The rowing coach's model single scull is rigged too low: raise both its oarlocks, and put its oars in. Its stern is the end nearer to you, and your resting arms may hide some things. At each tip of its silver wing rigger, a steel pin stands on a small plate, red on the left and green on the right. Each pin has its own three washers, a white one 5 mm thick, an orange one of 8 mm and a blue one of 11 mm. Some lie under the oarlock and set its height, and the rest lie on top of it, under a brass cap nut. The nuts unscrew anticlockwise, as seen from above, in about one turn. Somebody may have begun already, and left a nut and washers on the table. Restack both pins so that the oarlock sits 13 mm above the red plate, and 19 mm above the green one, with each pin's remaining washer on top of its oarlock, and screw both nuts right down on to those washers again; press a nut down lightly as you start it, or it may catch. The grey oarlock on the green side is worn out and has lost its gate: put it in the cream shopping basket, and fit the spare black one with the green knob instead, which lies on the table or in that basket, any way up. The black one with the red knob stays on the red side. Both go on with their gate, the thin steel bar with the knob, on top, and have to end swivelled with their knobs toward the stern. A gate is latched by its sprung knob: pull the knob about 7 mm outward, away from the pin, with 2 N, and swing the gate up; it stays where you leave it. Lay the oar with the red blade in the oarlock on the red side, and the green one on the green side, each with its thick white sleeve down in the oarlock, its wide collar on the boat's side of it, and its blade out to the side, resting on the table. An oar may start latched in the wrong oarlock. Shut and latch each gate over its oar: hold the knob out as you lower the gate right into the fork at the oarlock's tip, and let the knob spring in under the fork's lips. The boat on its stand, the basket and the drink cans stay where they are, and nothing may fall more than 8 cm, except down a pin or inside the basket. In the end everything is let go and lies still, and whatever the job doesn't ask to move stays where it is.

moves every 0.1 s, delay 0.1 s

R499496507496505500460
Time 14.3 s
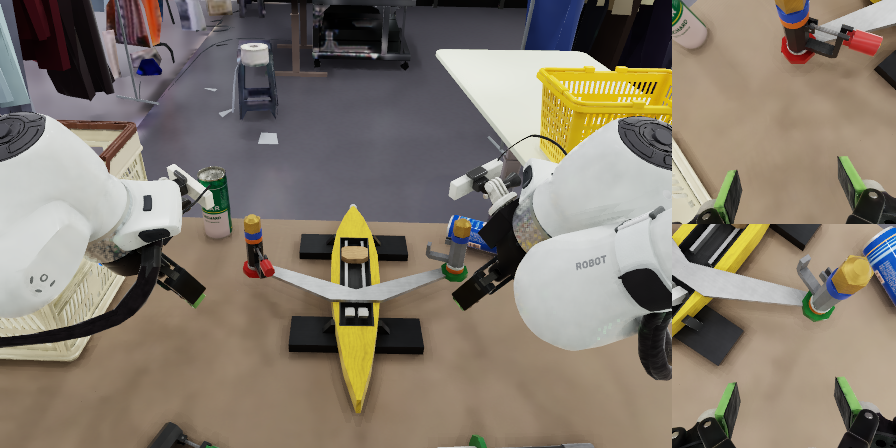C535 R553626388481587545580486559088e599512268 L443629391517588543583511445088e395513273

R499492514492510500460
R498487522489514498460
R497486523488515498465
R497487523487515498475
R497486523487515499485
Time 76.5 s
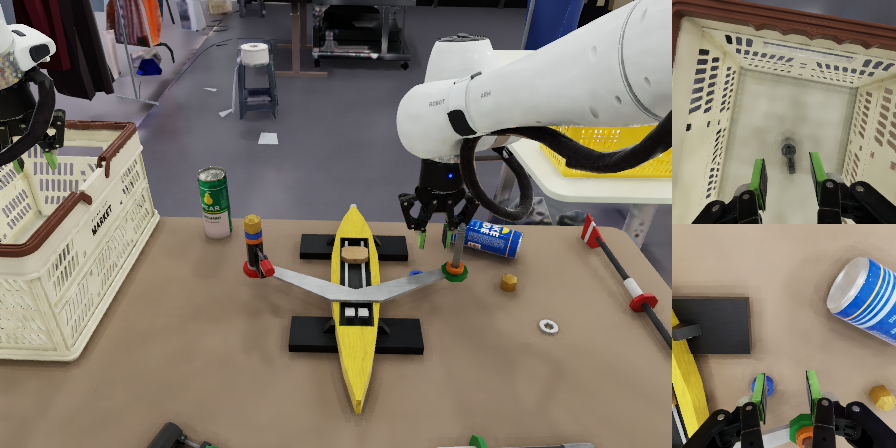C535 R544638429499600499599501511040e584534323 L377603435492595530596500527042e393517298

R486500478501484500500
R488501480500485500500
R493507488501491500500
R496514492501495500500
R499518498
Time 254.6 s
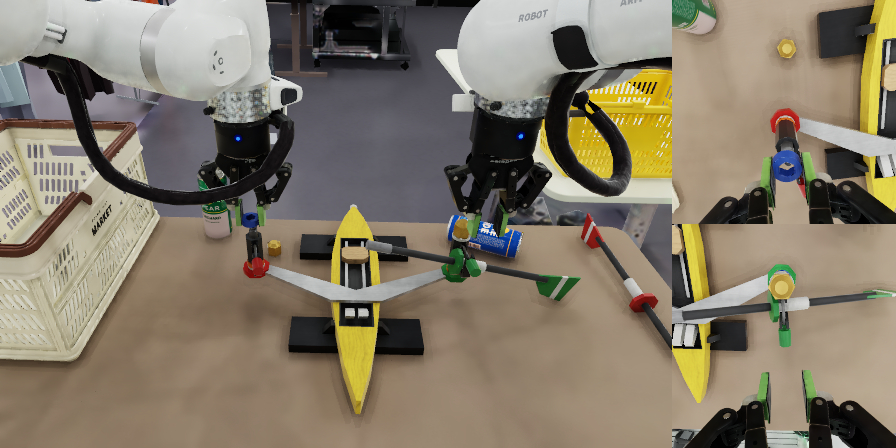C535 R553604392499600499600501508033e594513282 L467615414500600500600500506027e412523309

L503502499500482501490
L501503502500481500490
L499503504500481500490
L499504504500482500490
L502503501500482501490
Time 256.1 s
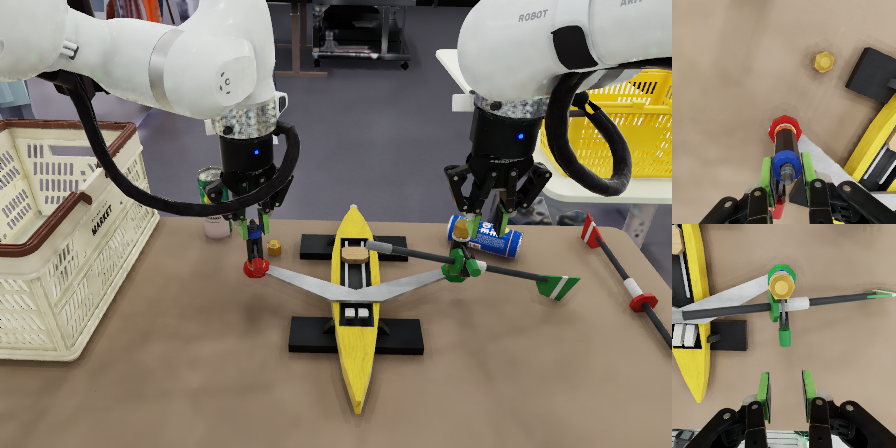C535 R553604392499600499600501508033e594513282 L467621414500600500588500548027e414525310

hold
L499501500500500500514
L499500500500500500514
L499500500500500500514
L501500500500500500507
L502500500
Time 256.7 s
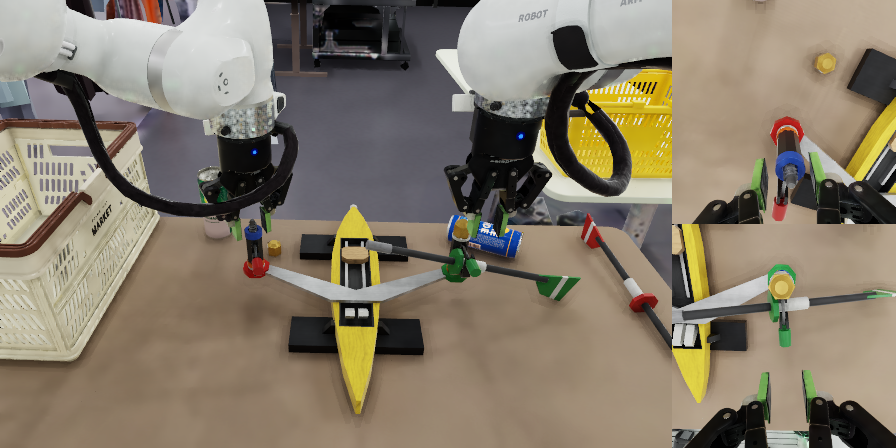C535 R553604392499600499600501508033e594513282 L466621415500600500588500548041e414524310

hold
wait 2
L501489500
L501478500
L500471503
L500474506
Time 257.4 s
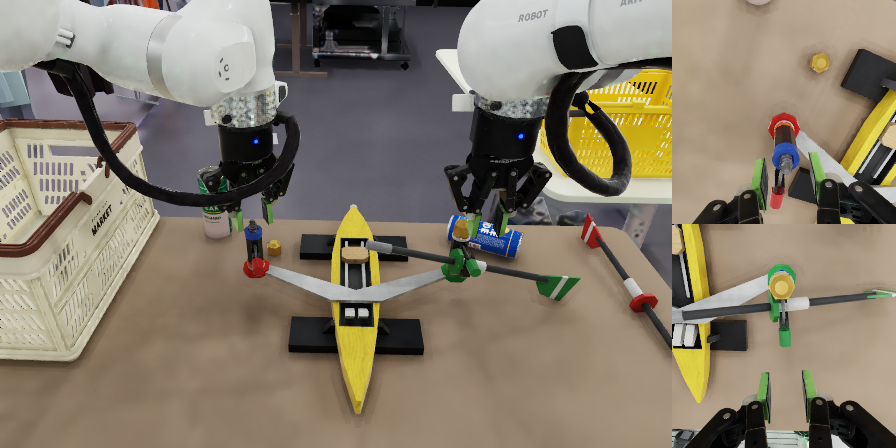C535 R553604392499600499600501508033e594513282 L467613415500600500588500548041e414525312

L503490521500503500500
L505500532499506500500
L504506530499505500500
L504510526499505499500
L504513525500507499500
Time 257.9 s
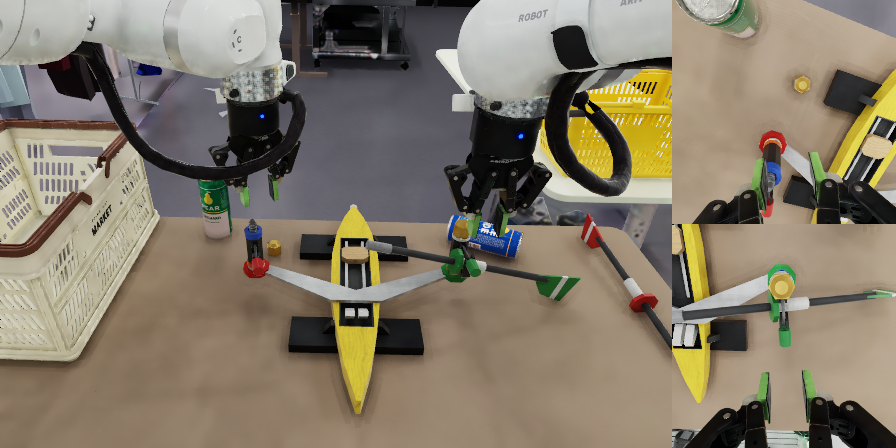C535 R553604392499600499600501508033e594513282 L469612427500600500591500541041e417532320

L504516524500506500500
L504524520499505500500
L504525514499506500500
L501526513500506499500
L502524512501505499500
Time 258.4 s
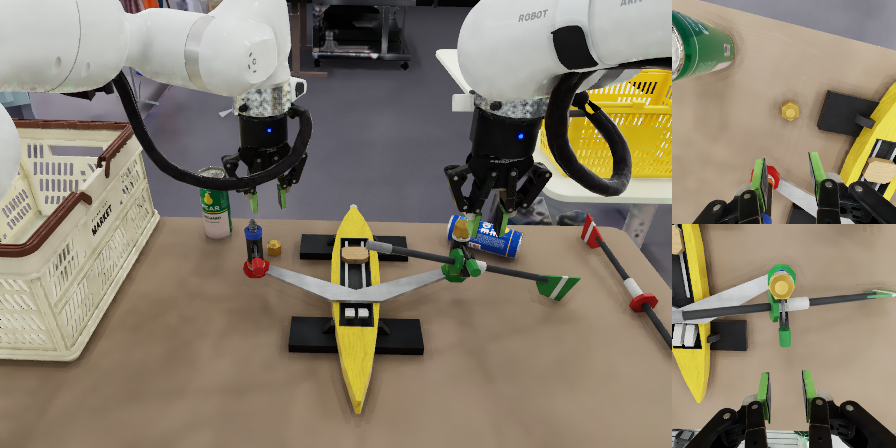C535 R553604392499600499600501508033e594513282 L471625437500600499595500531041e420540328

L502518507500504499500
L501515505500503500500
L501513506500503500500
L501511504
L500507503
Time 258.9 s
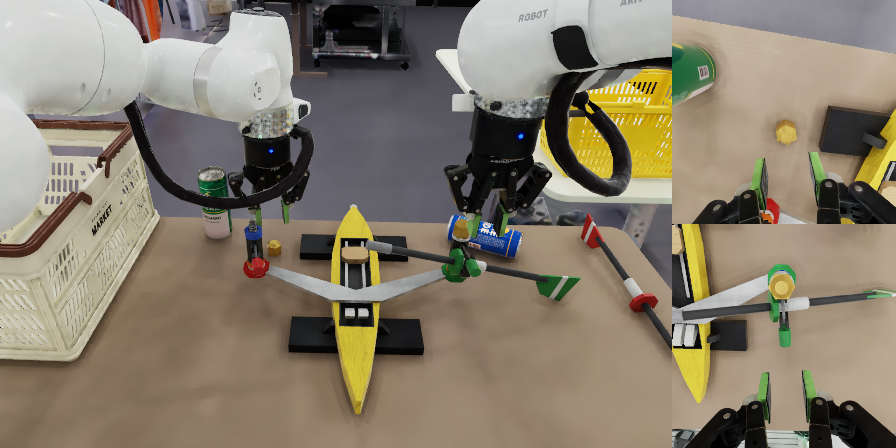C535 R553604392499600499600501508033e594513282 L472633439500600499596500526041e421544332

L500506503500502500500
L500507504
L501507504
L500507503500501500500
L500504502
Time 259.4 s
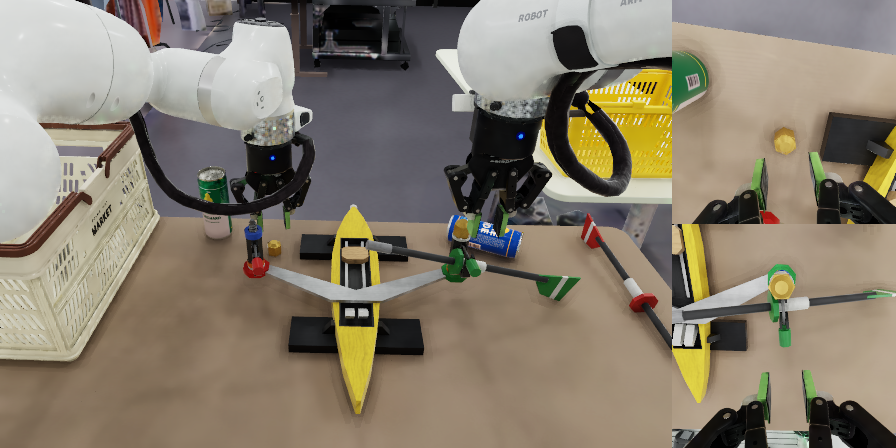C535 R553604392499600499600501508033e594513282 L472636440500600498597500525041e422546333

L500502502
hold
hold
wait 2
L499509500501501500500
L499517499
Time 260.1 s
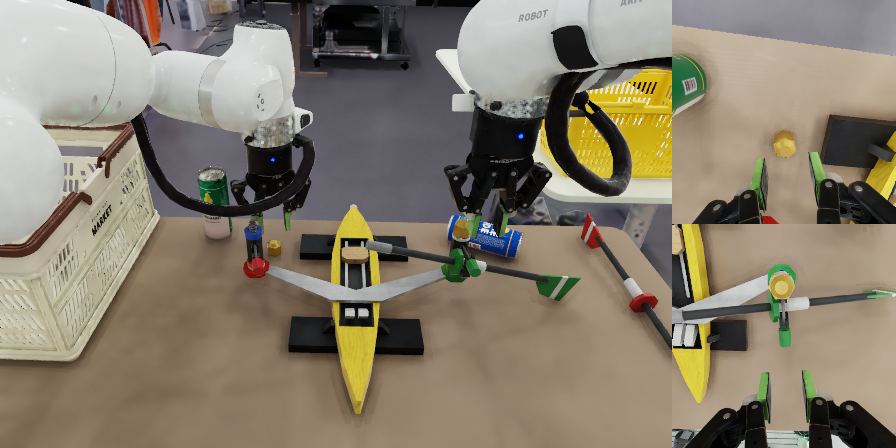C535 R553604392499600499600501508033e594513282 L472637441500600499597500524041e422547334

L500515499
L500511499
L500508499500501499500
L499512499
L500511500
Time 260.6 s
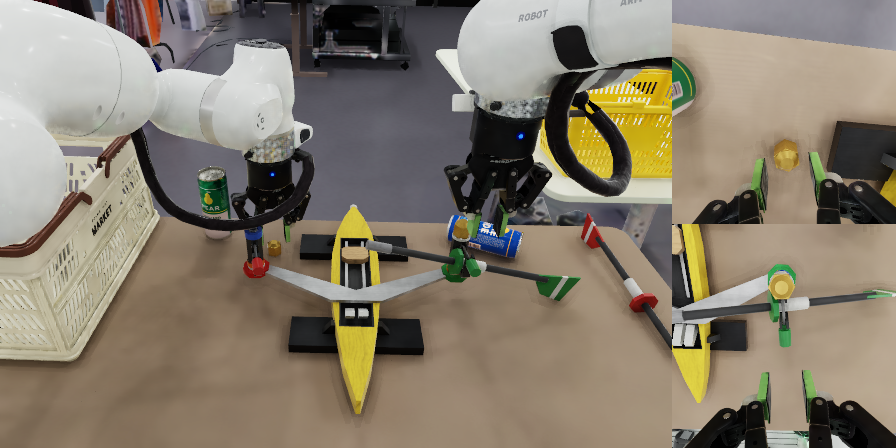C535 R553604392499600499600501508033e594513282 L471645440501600499597499523041e422548334

L500505500
L501504499
L500506499
L500507499
L500505499
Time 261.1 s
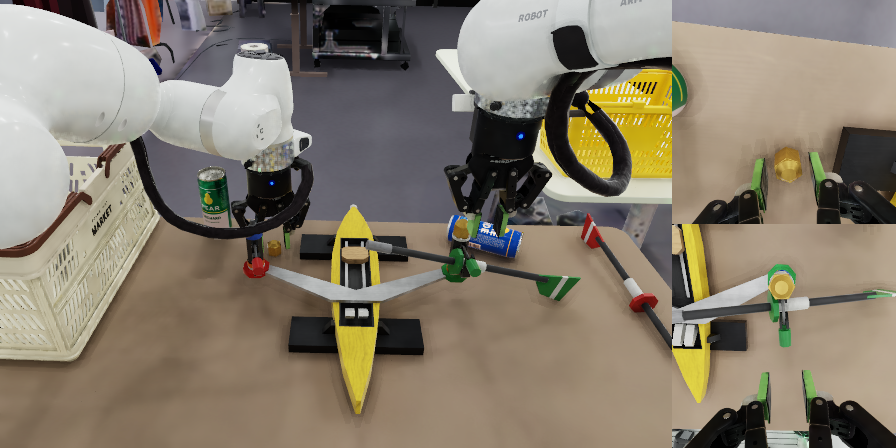C535 R553604392499600499600501508033e594513282 L471648440501600499597499522041e422549335

L500503499
L500502500500501500460
L500501500500501500460
L500500500500500500463
L500500500500500500473
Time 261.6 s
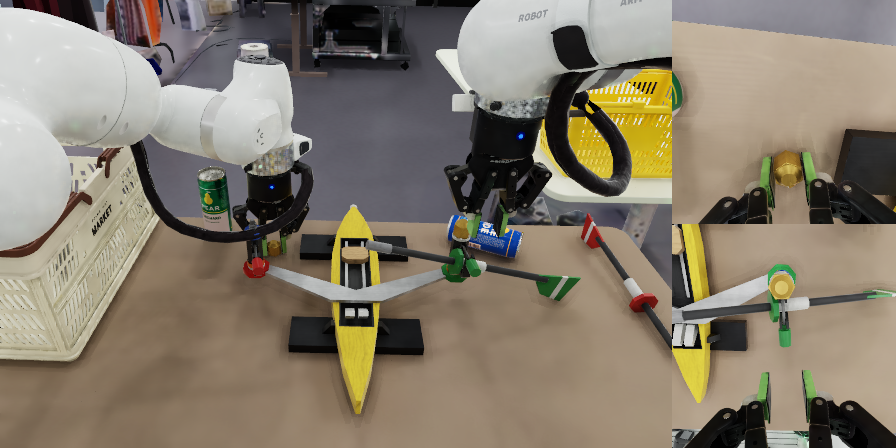C535 R553604392499600499600501508033e594513282 L471649440501600499598499522025e422549335

L500500500500500500476
L500500500500500500476
L500500500500500500476
hold
L500490500
L500480500
L499466497500498500490
L499460494500496500490
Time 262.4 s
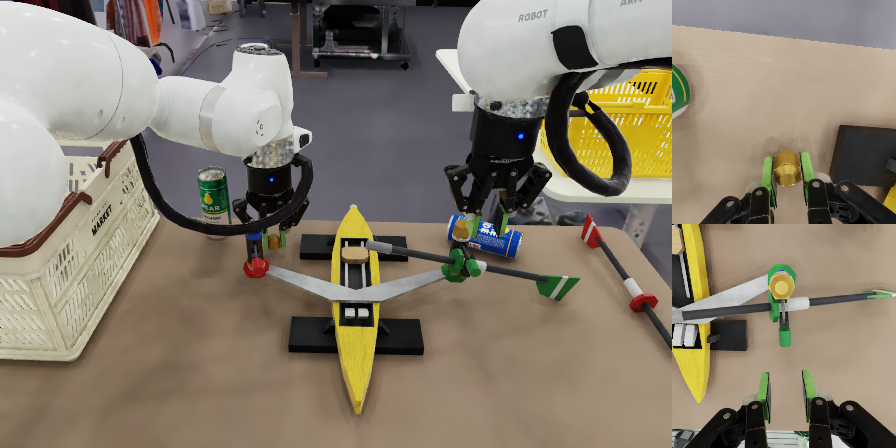C535 R553604392499600499600501508033e594513282 L471642440501600499597499522025e422546333

L498454490500492500490
L498450487500490500490
L497449486499490501490
L498451486499491501490
L498461486500491500490
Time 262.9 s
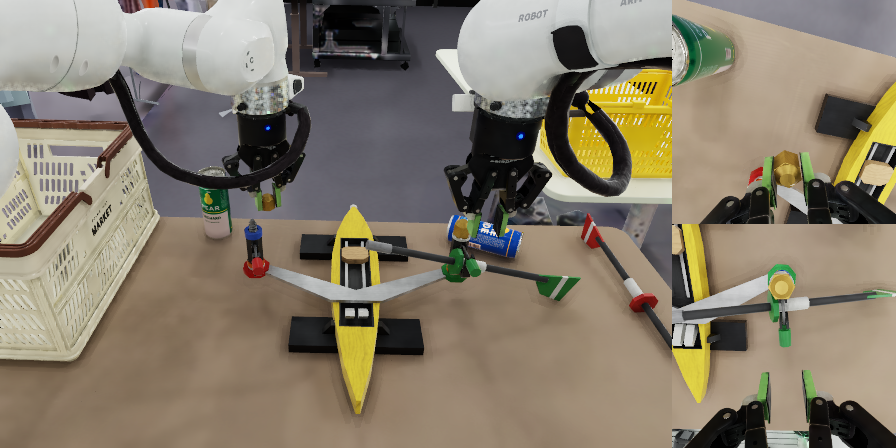C535 R553604392499600499600501508033e594513282 L470616435501600499593500538025e419537325

L498466485500491500490
L496479478500493500490
L496486474500494500490
L496498471500495500490
L495503475500496500490
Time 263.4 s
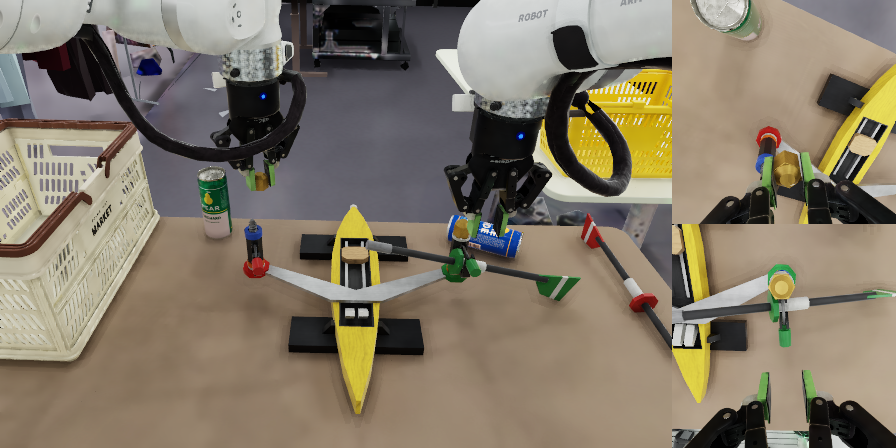C535 R553604392499600499600501508033e594513282 L469605424501600499587500549025e416529317

L496505481500496500490
L497504485501496500490
L498501490
L499503492
L498506495
